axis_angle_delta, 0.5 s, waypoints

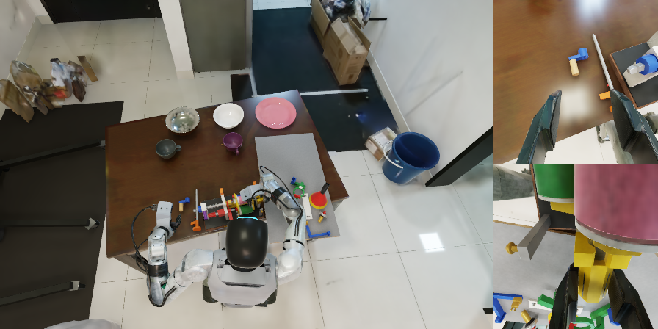R 345 -66 70, 0 1 -100, 95 31 0, 27. L 207 297 150, 79 -6 -62, -7 -100 1, 49. Camera -181 -16 1235, 51 3 -86, 7 -100 0

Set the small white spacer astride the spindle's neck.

right position: 0.0 0.1 0.1; rotation: -0.63 0.11 0.77 0.7; gripper: 4.4
left position: 0.0 0.0 0.0; rotation: 0.38 -0.71 0.59 0.1; gripper: 5.0
